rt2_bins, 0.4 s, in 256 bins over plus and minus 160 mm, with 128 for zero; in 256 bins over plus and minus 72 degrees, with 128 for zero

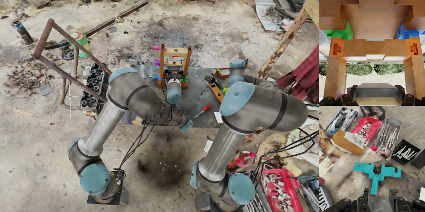R 478 -428 70, -37 -28 -89, -58 81 -1, 38. L 716 -21 154, 96 -1 -28, 1 100 0, 67. Camera -135 47 1015, 54 1 -84, 6 -100 2

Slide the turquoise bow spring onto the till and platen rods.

0 123 122 113 128 128 128 147 128 128 128 128 128 128 176
